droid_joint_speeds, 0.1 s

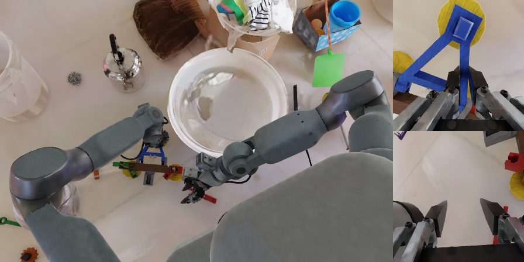R joints -14 49 -77 109 77 -21 11, 213 70 173, -1 64 -77, 78 -47 -41, 49. L joints -8 -69 89 -74 -146 25 -46, 439 72 108, 0 -1 -100, -11 -99 1, 11. Camera 110 68 1198, 28 -14 -95, -44 -90 0

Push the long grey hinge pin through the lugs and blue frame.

[-0.57, -0.55, 0.33, 0.17, -0.66, 0.11, -0.49, 0.51, 0.00, 0.00, 0.00, 0.00, 0.00, 0.00, 0.00, 1.00]
